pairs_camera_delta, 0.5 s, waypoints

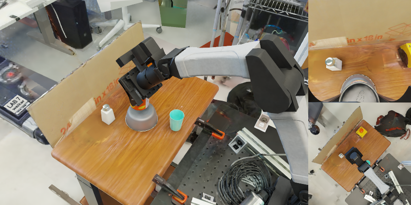R -48 -12 841, -52 22 83, 62 -57 54, 62. Camera 706, 1 -68 -73

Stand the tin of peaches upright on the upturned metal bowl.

position x=+4 y=+19 z=+17 rotation rx=-1.4 ry=+1.1 rz=-0.6 grip=-14
